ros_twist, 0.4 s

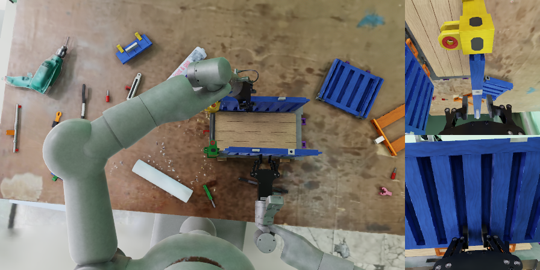R 345 -156 120, 99 13 1, 13 -99 1, 21. L 504 -73 226, 6 -49 -87, 99 14 -1, 31. Camera 265 32 1150, 12 2 -99, 16 -99 0

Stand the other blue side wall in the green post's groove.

right_twist: {linear: {x: -0.001, y: 0.013, z: 0.001}, angular: {x: 0.02, y: 0.03, z: 0.02}}
right_gripper: {position: 0.000}
left_twist: {linear: {x: 0.000, y: 0.000, z: 0.000}, angular: {x: 0.00, y: 0.00, z: 0.00}}
left_gripper: {position: 0.032}
